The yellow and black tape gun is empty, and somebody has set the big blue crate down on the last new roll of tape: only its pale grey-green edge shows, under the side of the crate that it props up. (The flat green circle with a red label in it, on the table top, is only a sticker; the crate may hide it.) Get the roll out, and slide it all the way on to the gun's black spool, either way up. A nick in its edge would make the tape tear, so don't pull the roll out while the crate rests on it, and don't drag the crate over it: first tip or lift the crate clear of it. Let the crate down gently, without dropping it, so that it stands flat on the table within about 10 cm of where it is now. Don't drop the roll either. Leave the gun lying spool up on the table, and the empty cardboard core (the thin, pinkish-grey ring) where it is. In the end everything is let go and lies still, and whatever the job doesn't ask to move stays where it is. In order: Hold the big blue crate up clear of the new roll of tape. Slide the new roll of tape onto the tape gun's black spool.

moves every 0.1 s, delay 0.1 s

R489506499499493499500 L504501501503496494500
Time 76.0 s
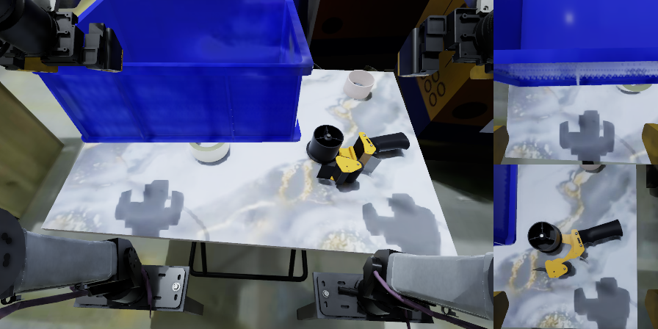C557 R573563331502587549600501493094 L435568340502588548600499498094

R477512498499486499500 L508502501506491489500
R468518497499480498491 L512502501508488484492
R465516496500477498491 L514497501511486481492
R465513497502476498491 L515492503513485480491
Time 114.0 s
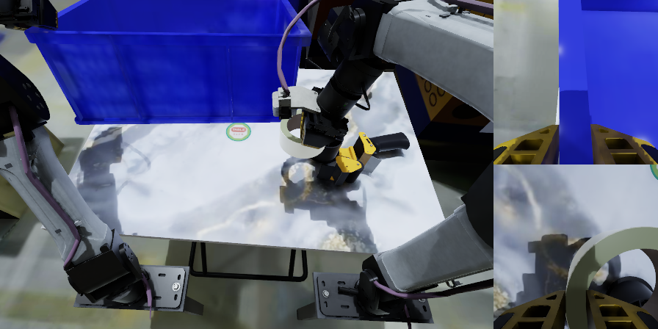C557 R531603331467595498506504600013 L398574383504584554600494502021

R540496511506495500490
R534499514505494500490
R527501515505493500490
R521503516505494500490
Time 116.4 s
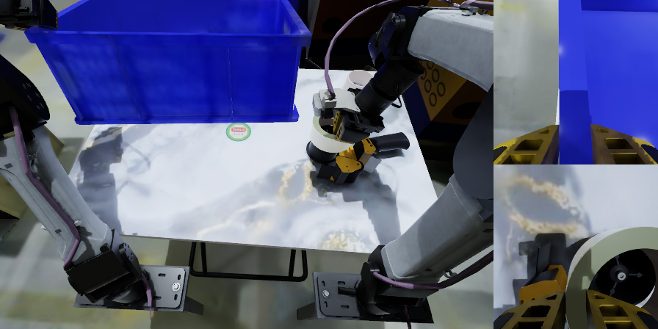C557 R551612340467594500501500600013 L398574383504584554600494502021

R499497501
R499497500
R499497500
R500498499
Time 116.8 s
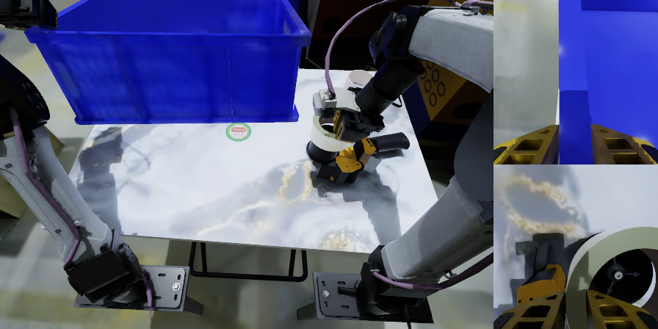C557 R551612340467594501500499600013 L398574383504584554600494502021

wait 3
R498500499 L500502499
R496500499 L500504497501500500490
R497500499 L500507495502500500490
R498501499 L501506491503499501490
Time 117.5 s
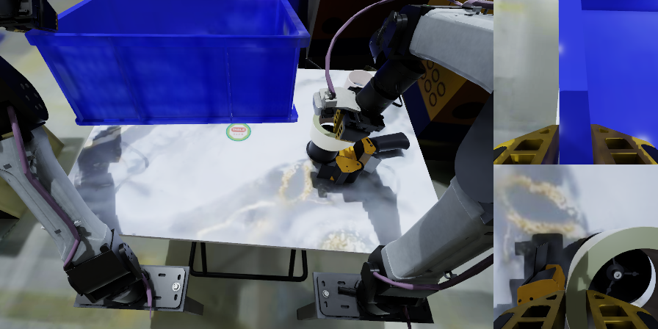C557 R551611340467594502500498600013 L397576383505584555600494500021

R498501499 L504504486504497501490
R498502499 L504504484504496501490
R498503500 L503505483504496501490
R499503500 L502506484505496501490
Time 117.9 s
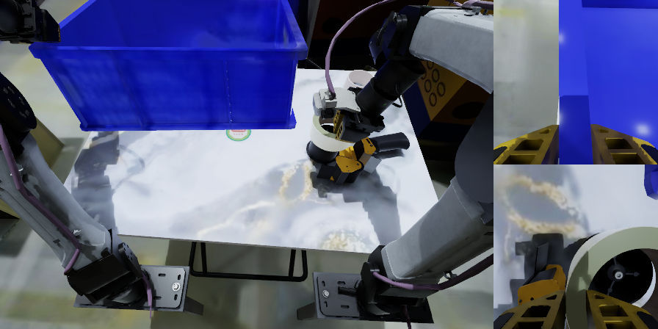C557 R551612340467594501500499600013 L397580381505581558600494500020

R499503501 L502508485505496502490
R499503501 L501509485505496502490
R498503501 L500509486505496502490
R499503501 L499510487505496502490
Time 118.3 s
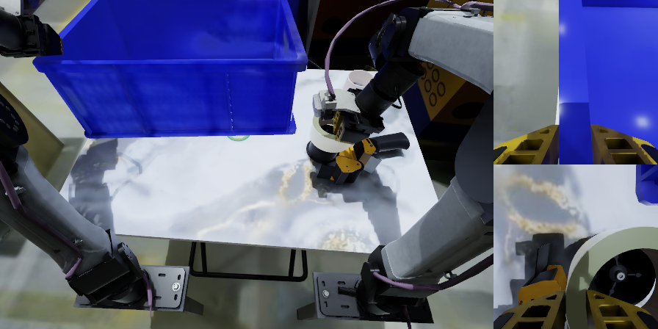C557 R551612340467594501500499600013 L397584376505578562600494500020

R499503502 L499510488505496502490
R499503502 L499510488505496502490
R499504502 L499510489505496502490
R499504501 L498510490505496502490
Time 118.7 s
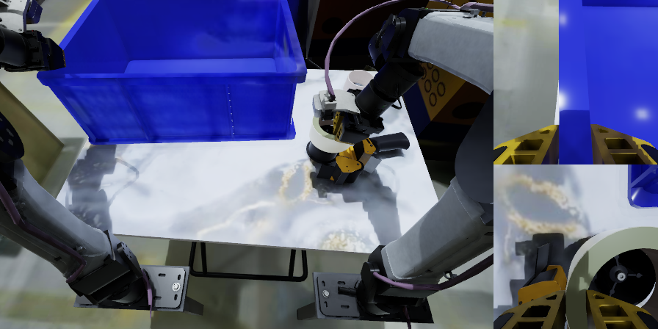C557 R551612340467594501500499600013 L397589373505575566600494500020

R499505501 L498508492504496503490
R499505502 L498508493504496503490
R499506502 L498506494503495503490
R499506502 L498505494503495502490
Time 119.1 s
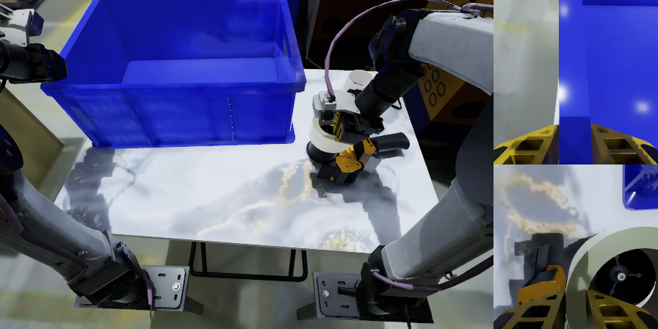C557 R551612340467594502500498600013 L397592370504572569600494501020

R499507502 L498504495503496502490
R499508502 L498504495503496502490
R499509502 L497506495503496502490
R499510502 L496508496503496502490
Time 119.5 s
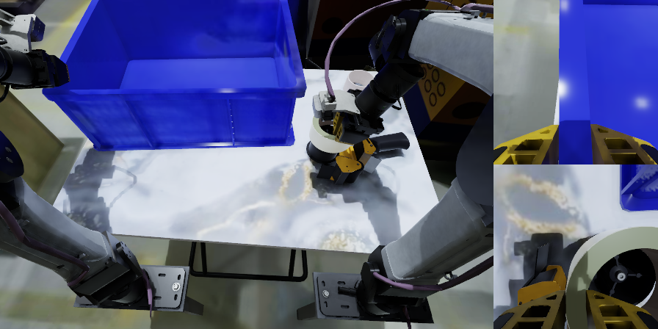C557 R551612340467594502500498600013 L397593369503570571600495501020

R499511502 L496510496503496501490
R499511502 L497512495502496501490
R500512502 L497513494501496501490
R500512502 L498514494500496501490
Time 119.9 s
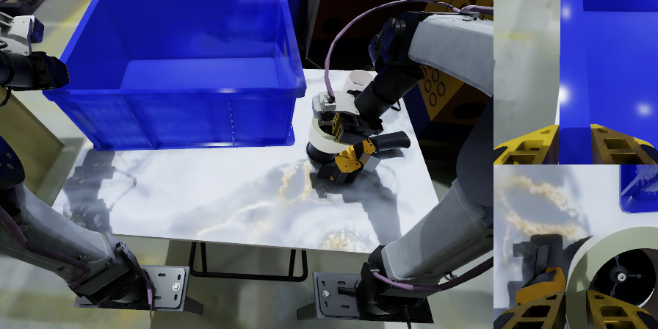C557 R550613340466594502500498600013 L397593369502567574600496501020

R500512502 L498514494499497500490
R500511501 L498514494498497500490
R500511501 L497514494497496500490
R500511501 L498514494497497500490
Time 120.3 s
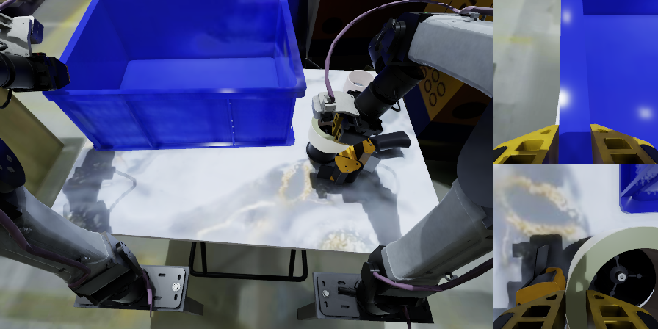C557 R550613340466594503501497600013 L397593369502566576600496501020

R501511500 L498514494497497500490
R502510500498501498490 L498514494497497500490
R502510500497501498490 L498514495496497500490
R502510500497501498490 L497514496496497500490
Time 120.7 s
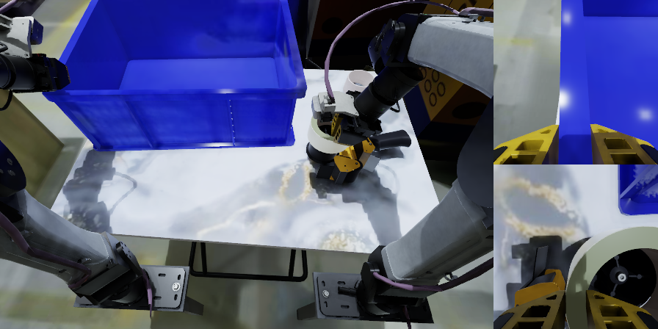C557 R550613340465594503501497600013 L398593369501564576600496502020

R502510500497501498490 L497514497496497500490
R502510500497501498490 L496514497496497500490
R502509500498501498490 L496514497496497499490
R502509500 L496514497495498499490
